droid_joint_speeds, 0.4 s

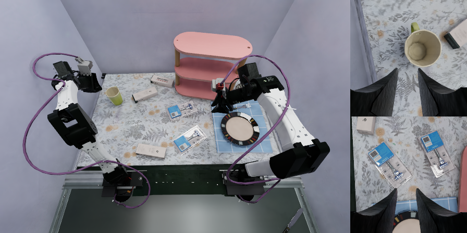R joints 11 82 84 -69 -50 -65, 264 -139 267, 11 80 -59, 99 -9 6, 29. L joints 29 111 100 -38 32 27, 465 477 188, 74 -20 -64, -20 -98 7, 29. Camera -128 24 852, 51 1 -86, 0 -100 -2

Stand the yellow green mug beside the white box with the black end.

[0.00, 0.00, 0.00, 0.00, 0.00, 0.00, 0.68, 0.00, 0.00, 0.00, 0.01, 0.01, 0.01, 0.68]
